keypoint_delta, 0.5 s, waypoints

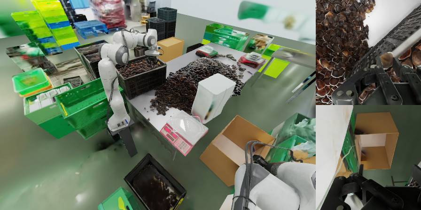R 491 595 138, 37 88 31, -60 -2 80, 87. L -60 652 1155, -3 99 -12, -99 -1 17, 26. Camera 994, 0 74 67, 100 0 0

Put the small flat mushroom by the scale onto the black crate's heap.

R500500500503500496497500504 L455534575499501499507500495
